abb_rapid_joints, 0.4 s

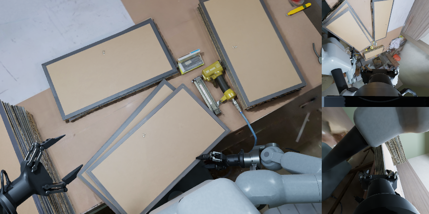R joints -4 -31 -97 133 -51 30 27, 152 -155 58, 40 83 -40, 51 16 85, 89. L joints 44 51 -37 -86 76 6 -86, 335 189 643, 27 -81 -52, 87 -2 49, 89. Camera 178 29 1363, 21 -11 -97, -47 -88 0
T_ROB_R: MoveAbsJ [-3.7,-31.3,-97.1,133.3,-51.0,29.6,26.8], vmax, fine, tool0;
T_ROB_R: g_MoveTo 89.4;
T_ROB_L: MoveAbsJ [44.4,51.5,-37.0,-85.5,75.5,5.9,-86.4], vmax, fine, tool0;
T_ROB_L: g_MoveTo 89.4;

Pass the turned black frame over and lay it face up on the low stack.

T_ROB_R: MoveAbsJ [-3.5,-32.4,-99.2,133.4,-55.1,27.6,31.5], vmax, fine, tool0;
T_ROB_R: g_MoveTo 49.9;
